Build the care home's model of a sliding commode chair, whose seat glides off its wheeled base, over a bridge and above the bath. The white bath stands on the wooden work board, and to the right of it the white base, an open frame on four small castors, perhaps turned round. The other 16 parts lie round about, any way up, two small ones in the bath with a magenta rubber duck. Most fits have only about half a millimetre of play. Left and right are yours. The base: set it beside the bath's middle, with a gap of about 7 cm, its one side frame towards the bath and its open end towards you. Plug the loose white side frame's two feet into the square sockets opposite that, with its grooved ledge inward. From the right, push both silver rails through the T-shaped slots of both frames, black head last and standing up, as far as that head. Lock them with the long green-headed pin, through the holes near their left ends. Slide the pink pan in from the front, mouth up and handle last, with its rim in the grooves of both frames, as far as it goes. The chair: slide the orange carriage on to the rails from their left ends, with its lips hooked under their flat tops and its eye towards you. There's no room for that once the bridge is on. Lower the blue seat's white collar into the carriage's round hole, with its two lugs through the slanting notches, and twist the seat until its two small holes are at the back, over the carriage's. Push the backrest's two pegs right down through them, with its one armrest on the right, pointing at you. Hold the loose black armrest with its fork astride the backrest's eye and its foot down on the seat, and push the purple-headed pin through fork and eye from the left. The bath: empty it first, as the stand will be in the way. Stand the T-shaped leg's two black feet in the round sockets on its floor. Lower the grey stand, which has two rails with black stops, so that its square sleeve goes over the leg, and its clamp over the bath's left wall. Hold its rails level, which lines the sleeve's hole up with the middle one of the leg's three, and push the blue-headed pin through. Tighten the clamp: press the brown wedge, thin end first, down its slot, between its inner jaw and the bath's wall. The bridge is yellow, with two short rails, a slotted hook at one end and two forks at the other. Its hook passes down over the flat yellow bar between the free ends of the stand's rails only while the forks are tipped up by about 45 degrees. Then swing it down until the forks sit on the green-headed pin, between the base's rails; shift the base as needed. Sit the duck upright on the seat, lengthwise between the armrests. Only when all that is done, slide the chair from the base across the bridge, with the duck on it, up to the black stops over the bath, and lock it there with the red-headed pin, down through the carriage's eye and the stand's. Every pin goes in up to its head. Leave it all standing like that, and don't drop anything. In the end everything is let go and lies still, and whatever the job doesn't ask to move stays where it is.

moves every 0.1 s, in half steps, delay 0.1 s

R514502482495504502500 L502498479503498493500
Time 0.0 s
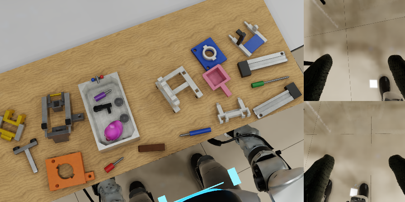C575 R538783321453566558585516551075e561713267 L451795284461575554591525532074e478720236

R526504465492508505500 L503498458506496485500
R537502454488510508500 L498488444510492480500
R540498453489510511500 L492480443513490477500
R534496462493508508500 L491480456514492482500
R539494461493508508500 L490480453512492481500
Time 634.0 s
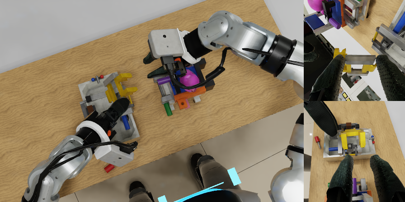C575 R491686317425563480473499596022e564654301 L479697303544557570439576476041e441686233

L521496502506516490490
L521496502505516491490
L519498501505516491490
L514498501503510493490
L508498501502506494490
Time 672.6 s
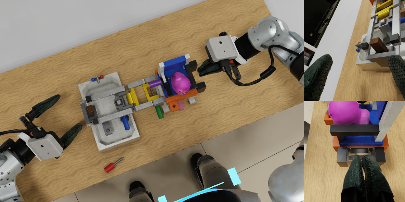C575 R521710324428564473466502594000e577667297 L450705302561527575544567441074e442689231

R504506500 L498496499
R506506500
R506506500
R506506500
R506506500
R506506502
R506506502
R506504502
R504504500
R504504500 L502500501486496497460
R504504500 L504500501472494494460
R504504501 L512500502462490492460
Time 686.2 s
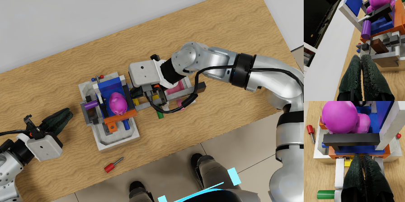C575 R483712311430566474468503595000e555670303 L450705302561526575544568441000e442688231

R481490493
R483490493
R481490493
R481490493
R485488494
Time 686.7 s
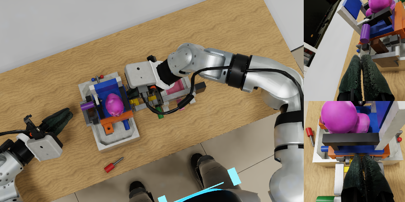C575 R481712310430566474468503595000e554670304 L450705302561526575544568441000e442688231

R490488494
R491490495
R491490495
R491490496
R491490495
R491490495
R491490495
R491490496
R491490496
R491490495
R491490495
R491490495
R491490495 L505500504
R491490495 L510498506
R491490495 L514500508
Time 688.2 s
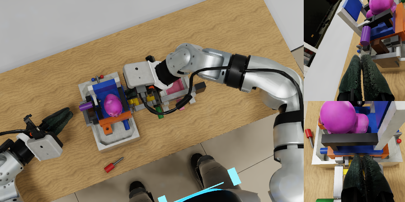C575 R480712311430566474468503595000e553670304 L450704302561525575544568441000e442688230

R491490495 L515502506
R491490495 L517504507
R493492495 L517504505
R495494496 L517504505
R495494496 L517506505
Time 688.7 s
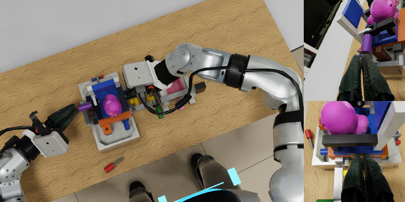C575 R480712311430566474468502595000e553670304 L453704304561525575544568442000e441688230

R495496496 L516504504
R497496497 L514504501
R497496497 L513504501
R495496496 L513504499
R495496496 L508504497
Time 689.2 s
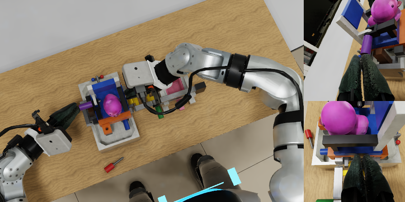C575 R480712311430566474468502595000e553669304 L454704305559526576545568442000e441687229

R497496497 L501504496
R495496496 L496504494
R495496496 L491502496
R497496497 L488498498
R497496497 L494496500
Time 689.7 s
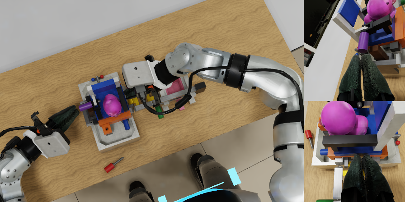C575 R480712311429566474468502595000e553669304 L453705303561527575544567440000e441688229

R497498497 L497494501
R497498497 L501494503
R497498497 L501496503
R497496497 L501496503
R497498497 L501496503
R497498497 L501496503
R497496497 L500496504
R497498497 L501496503
R497498497
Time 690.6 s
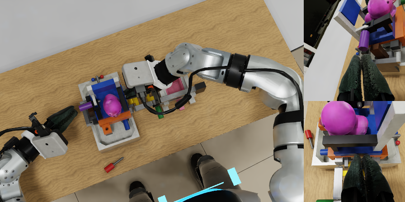C575 R480712311429566474468502595000e553669304 L452705303561526575544567441000e441688230

R497498497
R497498497
R497496497
R510490502496502500500
R523486507494504500500
R540486518491512496500
R551494529488518493500
R541500522490516494500
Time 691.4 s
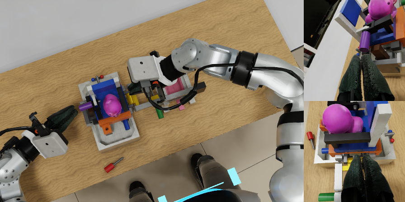C575 R483708313428565476472504596000e556668304 L453704303561526575544568441000e441688230

R533508521493514495500
R529510524498512495500
R530510529500512496500
R527510525500510496500
R524510520500508496500
